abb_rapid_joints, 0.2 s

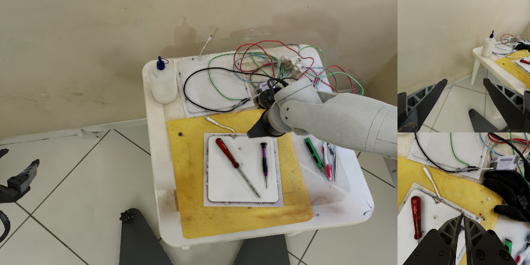R joints -9 -43 -22 -92 113 41 -29, 464 -176 56, 24 10 -97, 39 -92 0, 6. L joints 104 -73 -141 -113 16 36 -81, 364 410 208, 77 -28 -58, -37 -93 -3, 82. Camera 120 25 846, 40 -3 -92, -6 -100 0
T_ROB_R: MoveAbsJ [-9.1,-43.2,-21.8,-91.8,112.5,41.0,-28.9], vmax, fine, tool0;
T_ROB_R: g_MoveTo 6.3;
T_ROB_L: MoveAbsJ [103.7,-73.4,-141.4,-113.1,16.2,36.1,-81.4], vmax, fine, tool0;
T_ROB_L: g_MoveTo 82.2;

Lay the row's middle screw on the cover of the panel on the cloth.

T_ROB_R: MoveAbsJ [-10.3,-42.0,-21.7,-99.5,120.4,35.5,-40.0], vmax, fine, tool0;
T_ROB_R: g_MoveTo 0.0;
